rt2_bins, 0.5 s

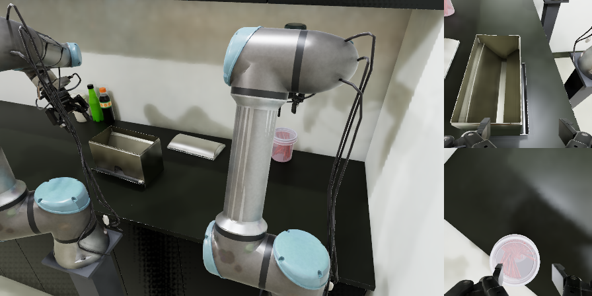R 647 -180 226, -1 0 -100, -64 77 0, 65. L 328 524 216, -6 -57 -82, -99 11 0, 87. Camera -422 -276 744, 79 27 -54, 31 -95 -1

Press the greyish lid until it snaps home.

0 129 128 127 128 127 128 0 128 128 128 128 128 128 0
